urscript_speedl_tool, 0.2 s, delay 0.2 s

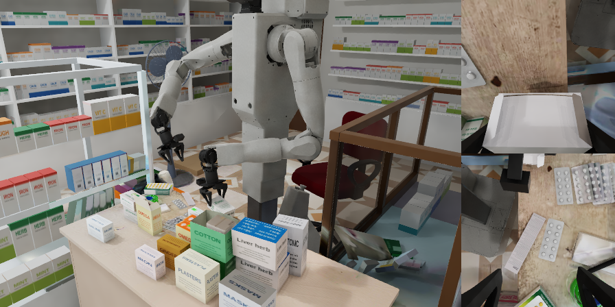R -257 611 1571, 40 85 -35, -66 0 -75, 68. L -66 751 1427, 16 97 -20, 76 1 65, 69. Base. Head 0 66. Camera 813, 0 34 94, 100 0 0

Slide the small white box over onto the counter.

speedl(in_tool([0.000, 0.000, 0.000, 0.00, 0.00, 0.00]), a=5) # right
rq_move(63) # right
speedl(in_tool([0.069, 0.043, 0.011, -0.06, -0.01, 0.04]), a=5) # left
rq_move(68) # left
set_base([0.000, 0.000, 0.00])
set_head([0.00, 0.00])
